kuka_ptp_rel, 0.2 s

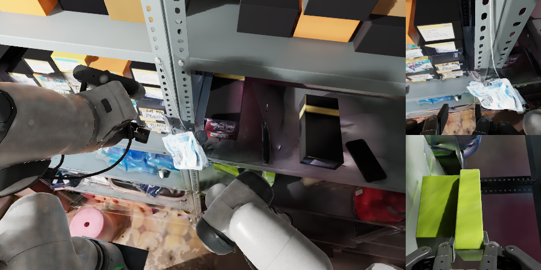R joints 58 91 -15 -112 -148 78 114, 491 -84 97, 90 44 0, 0 0 100, 37. L joints -53 -80 13 -163 35 107 -44, 284 203 700, 54 -8 -84, -14 -99 0, 41. Camera 4 -13 1200, 50 11 -86, 20 -98 0

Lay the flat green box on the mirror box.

R: PTP_REL {A1 0.66, A2 -1.78, A3 0.10, A4 -2.72, A5 0.32, A6 -0.72, A7 0.42}
R: GRIP(0.3)
L: GRIP(41.6)
